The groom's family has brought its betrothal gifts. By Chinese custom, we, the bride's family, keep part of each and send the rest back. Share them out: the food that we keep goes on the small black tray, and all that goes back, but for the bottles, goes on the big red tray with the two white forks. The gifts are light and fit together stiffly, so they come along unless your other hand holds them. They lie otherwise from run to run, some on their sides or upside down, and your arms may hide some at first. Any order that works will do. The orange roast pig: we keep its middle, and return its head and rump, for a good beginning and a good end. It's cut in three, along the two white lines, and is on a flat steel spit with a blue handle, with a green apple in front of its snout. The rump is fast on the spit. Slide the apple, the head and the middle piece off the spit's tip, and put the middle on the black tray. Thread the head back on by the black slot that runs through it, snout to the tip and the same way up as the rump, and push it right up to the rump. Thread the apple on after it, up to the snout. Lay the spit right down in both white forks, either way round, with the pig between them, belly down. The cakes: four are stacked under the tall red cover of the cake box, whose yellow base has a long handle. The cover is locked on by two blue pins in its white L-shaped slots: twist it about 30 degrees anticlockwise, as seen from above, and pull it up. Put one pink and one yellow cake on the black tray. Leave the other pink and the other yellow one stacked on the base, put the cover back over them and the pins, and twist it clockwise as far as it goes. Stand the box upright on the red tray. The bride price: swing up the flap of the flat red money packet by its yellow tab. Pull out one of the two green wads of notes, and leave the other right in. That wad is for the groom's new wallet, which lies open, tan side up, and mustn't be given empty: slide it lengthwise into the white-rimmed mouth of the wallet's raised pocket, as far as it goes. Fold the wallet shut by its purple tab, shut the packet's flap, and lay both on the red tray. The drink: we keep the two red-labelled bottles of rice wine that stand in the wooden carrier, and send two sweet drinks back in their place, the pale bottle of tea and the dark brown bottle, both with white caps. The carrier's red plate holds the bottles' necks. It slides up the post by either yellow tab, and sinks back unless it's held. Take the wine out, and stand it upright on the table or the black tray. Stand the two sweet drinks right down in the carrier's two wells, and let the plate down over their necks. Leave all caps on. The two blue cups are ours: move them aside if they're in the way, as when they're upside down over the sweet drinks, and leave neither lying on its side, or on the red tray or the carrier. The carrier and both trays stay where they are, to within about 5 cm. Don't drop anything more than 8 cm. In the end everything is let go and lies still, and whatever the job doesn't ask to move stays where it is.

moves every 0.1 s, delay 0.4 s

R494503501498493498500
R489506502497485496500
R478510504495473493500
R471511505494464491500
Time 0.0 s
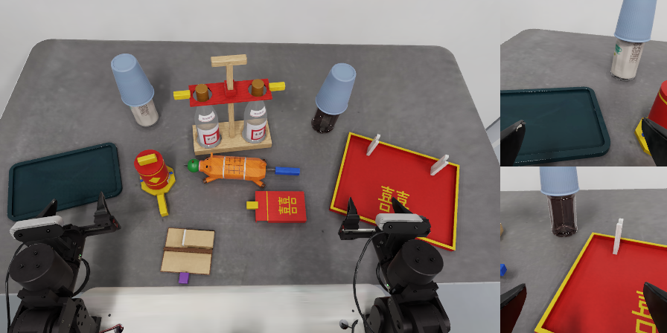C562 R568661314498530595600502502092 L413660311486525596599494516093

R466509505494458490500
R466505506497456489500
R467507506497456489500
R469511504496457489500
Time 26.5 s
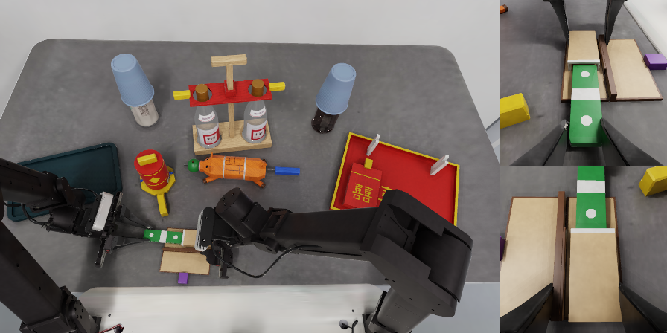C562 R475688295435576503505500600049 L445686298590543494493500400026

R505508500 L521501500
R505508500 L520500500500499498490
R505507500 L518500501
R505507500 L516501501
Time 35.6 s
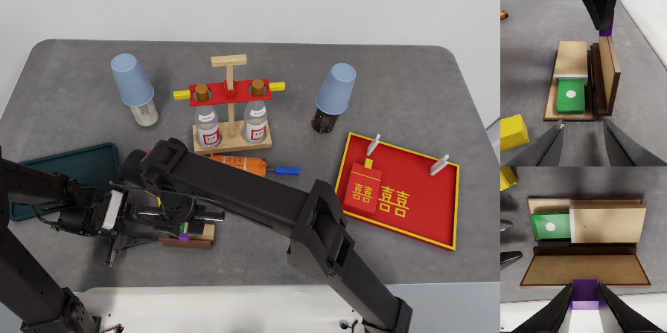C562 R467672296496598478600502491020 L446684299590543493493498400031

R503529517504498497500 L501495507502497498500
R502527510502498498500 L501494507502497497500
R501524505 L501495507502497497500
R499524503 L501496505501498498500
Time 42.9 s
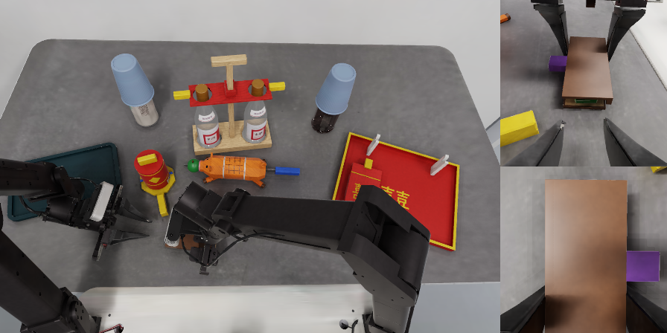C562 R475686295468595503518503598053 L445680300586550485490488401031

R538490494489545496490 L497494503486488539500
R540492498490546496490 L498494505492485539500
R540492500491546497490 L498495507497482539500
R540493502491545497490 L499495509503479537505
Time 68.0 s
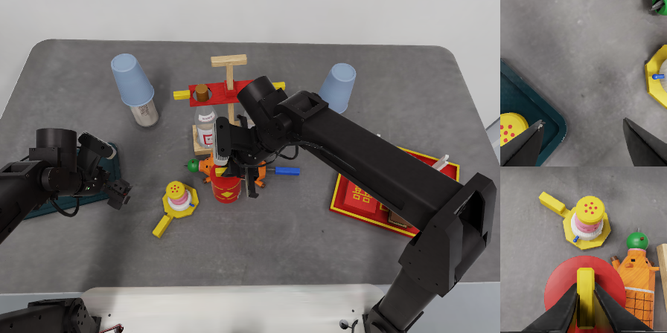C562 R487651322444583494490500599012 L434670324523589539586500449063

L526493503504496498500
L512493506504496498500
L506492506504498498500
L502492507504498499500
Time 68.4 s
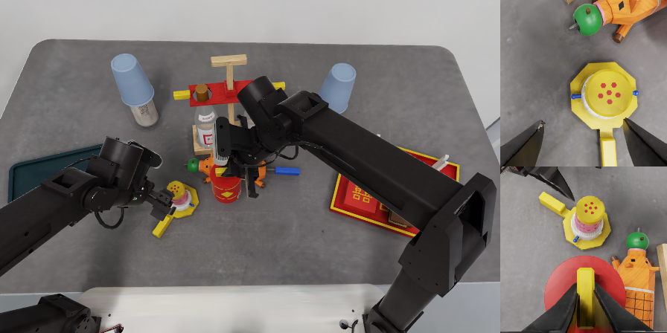C562 R487651322444583494490500599012 L454669318522590537586500450063

L502492507504499499500
L502492507504499499500
L502492507503499498500
L502493506503499498500
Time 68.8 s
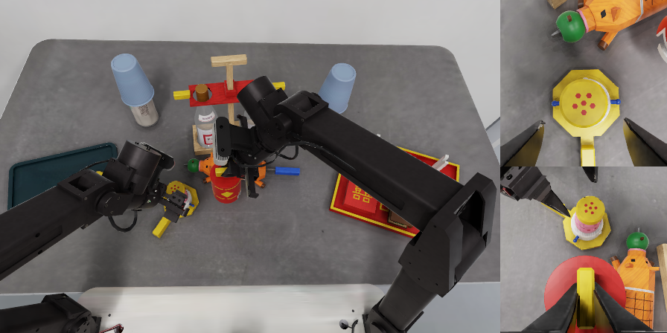C562 R487651322444583494490500599012 L457669318521590538588500452063

L501496503
L500498502
hold
hold
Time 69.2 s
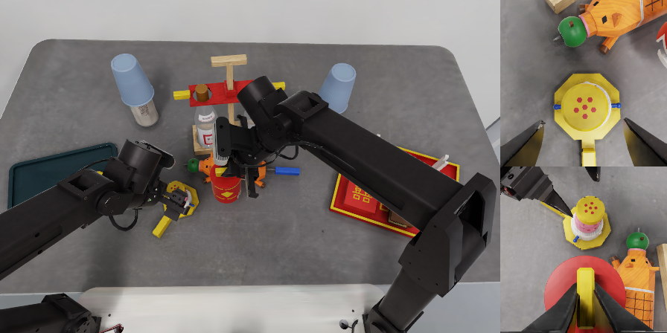C562 R487651322444583494490500599012 L457668319522589540588500452063

hold
L502506503
L504513506
L504518508
L504518508
L504513507
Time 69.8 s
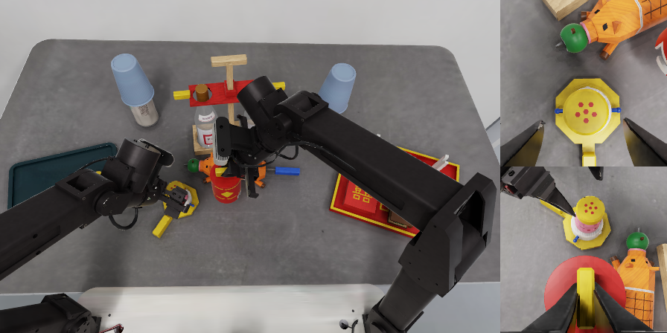C562 R487651322444583494490500599012 L458667320522588541588500453063

L503509504
L501505502500501500460
L500503500500501501460
L500502499500500501460
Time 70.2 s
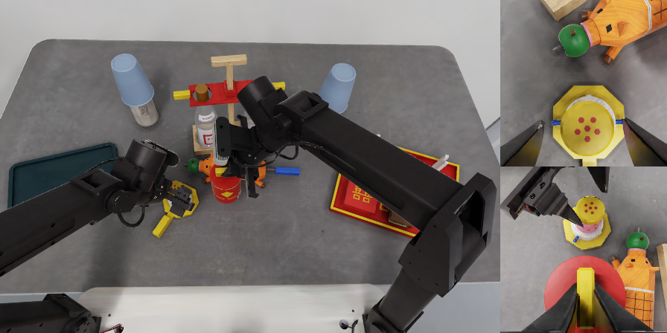C562 R487651322444583494490500599012 L459673323522588541588500453063

L500503498499500501460
L500503498499501500460
L500503499499501500460
L497495499
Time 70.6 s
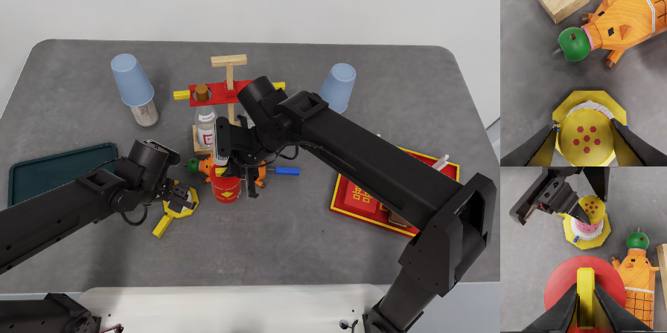C562 R487651322444583494490500599012 L459674323522588542588500453042

L493488498
L473485497
L456485497
L451505496
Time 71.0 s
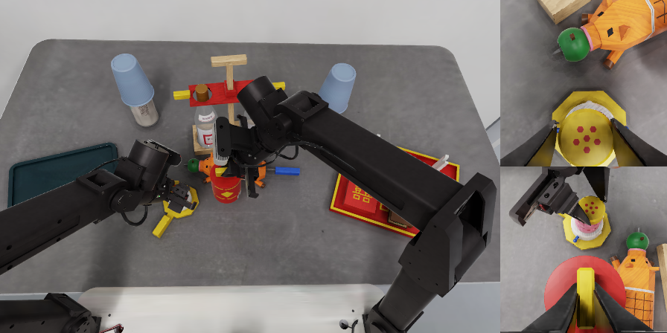C562 R487651322444583494490500599012 L459674323522588542588500453042

L457524494499503501490
L471532496500503500490
L482530501502503499490
L492521503502503499490
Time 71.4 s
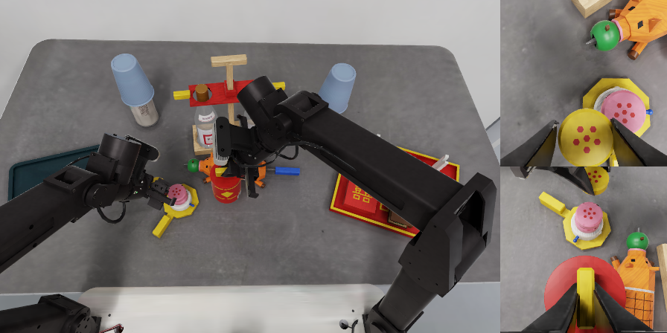C562 R487651322444583494490500599012 L444670323521588542589500455042

L496513504502502499490
L500511504502502499490
L502515502
L503512501
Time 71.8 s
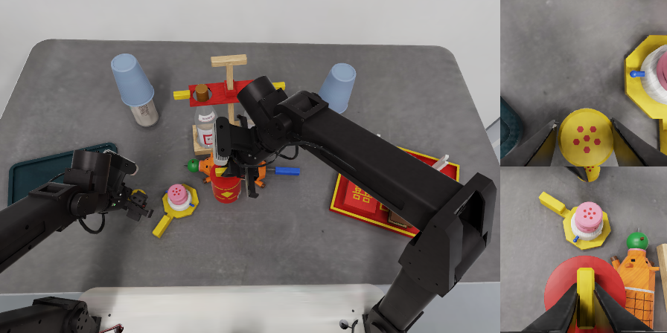C562 R487651322444583494490500599012 L435683321520590540589500454042

L503507502
L502503501
L501503498
L500503496
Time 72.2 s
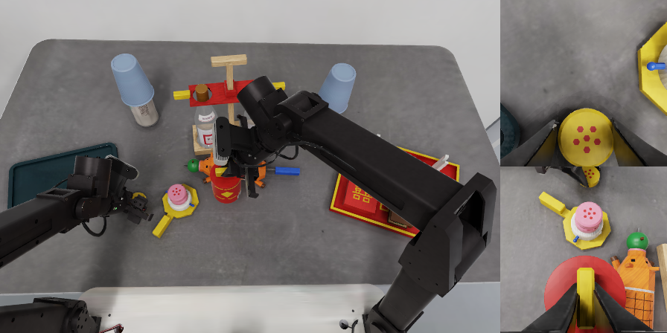C562 R487651322444583494490500599012 L434688321520589541588501453042

L500503496
L500503496
L500503496
L500503496
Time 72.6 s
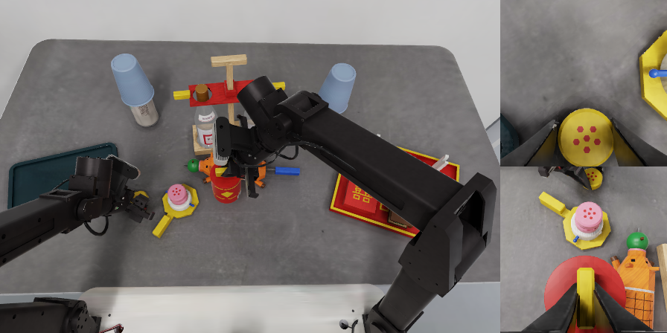C562 R487651322444583494490500599012 L435688323521588542588501453042

L500503497
L500503497
L500503496
L500503496
L500503496
L500503496
L500501498
L500500500500500500490
L500500500500500500522
L500500500500500500522
L500500499500500500520
L500498501
L497483494
L495468488
L516458490
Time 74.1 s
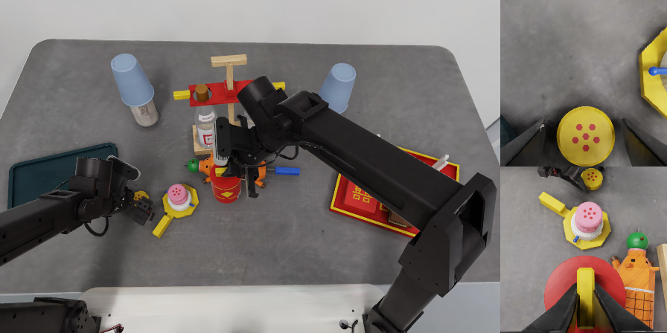C562 R487651322444583494490500599012 L435688322521588542588501453063

L539456493498501499500
L552468496497499499500
L552481498497497499500
L538495499498496499500
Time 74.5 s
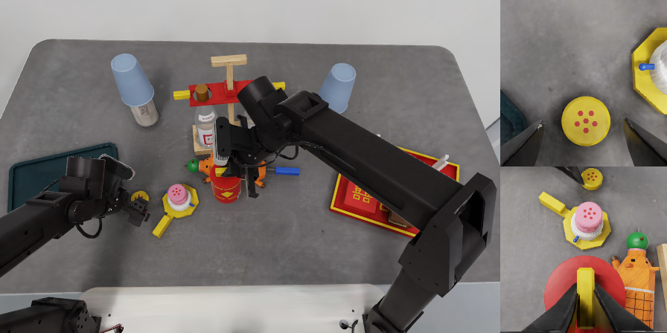C562 R487651322444583494490500599012 L436679320521588543588502452063

L525500501500496499500
L510500503501497500500
L505497504
L502496504
